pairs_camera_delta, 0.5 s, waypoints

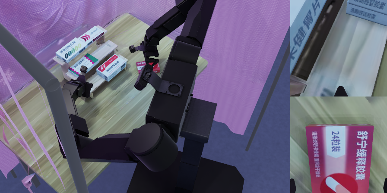R 14 -181 1837, -13 62 77, -21 -78 59, 88. L -279 -44 1743, 22 -9 97, 95 25 -19, 0. Base. Camera 1423, 0 -60 -80

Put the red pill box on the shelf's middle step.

R: position x=+1 y=+14 z=+23 rotation rx=+0.0 ry=+0.3 rz=-0.1 grip=+1 | L: position x=+0 y=+9 z=+2 rotation rx=-0.9 ry=-0.2 rz=-0.2 | base forward=+0 left=+0 turn_left=+0.0
